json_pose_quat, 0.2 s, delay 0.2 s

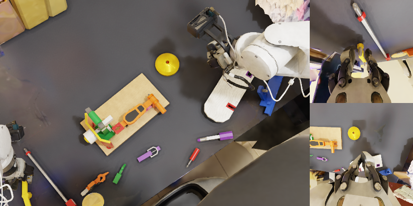R 423 -280 176, 49 9 -87, 17 -99 0, 0. L 451 325 35, -23 12 -97, -47 -88 0, 25. Camera 208 46 1001, 22 -15 -96, -56 -83 0
{"right": {"position": [0.423, -0.280, 0.176], "rotation": [0.023, -0.963, -0.081, -0.256], "gripper": 0.000}, "left": {"position": [0.451, 0.325, 0.035], "rotation": [0.030, -0.962, 0.241, 0.128], "gripper": 0.025}}

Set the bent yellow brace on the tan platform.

{"left": {"position": [0.450, 0.326, 0.031], "rotation": [0.031, -0.961, 0.241, 0.128]}}
